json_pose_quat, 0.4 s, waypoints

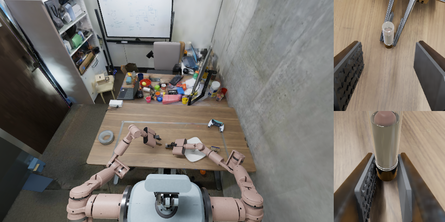R 522 -13 20, 22 80 -56, 96 -26 1, 17. L 516 55 124, 9 -61 -79, -99 -13 -2, 44. Camera -81 18 1271, 64 -1 -77, 2 -100 3
{"right": {"position": [0.522, -0.013, 0.020], "rotation": [0.282, -0.700, -0.537, -0.376], "gripper": 0.017}, "left": {"position": [0.516, 0.055, 0.124], "rotation": [0.211, 0.708, -0.626, 0.251], "gripper": 0.044}}

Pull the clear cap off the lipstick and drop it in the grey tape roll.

{"right": {"gripper": 0.015}, "left": {"position": [0.522, 0.016, 0.072], "rotation": [0.210, 0.711, -0.625, 0.246], "gripper": 0.043}}
